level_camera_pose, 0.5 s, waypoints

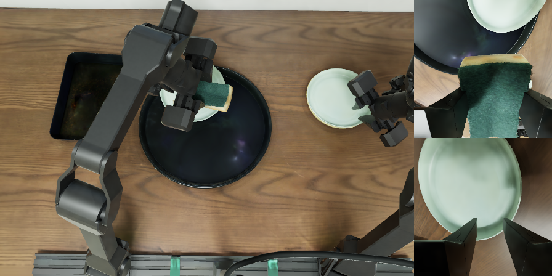R 395 821 357, -21 93 29, 56 36 -75, 28. L -4 674 334, 41 91 9, 30 -23 93, 38. Camera 900, 0 94 33, 100 0 0
R599705339479593529556536425028 L499668333541591509530477593038

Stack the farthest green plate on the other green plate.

R559705363466592518588538471028 L499668333542590509530477593000
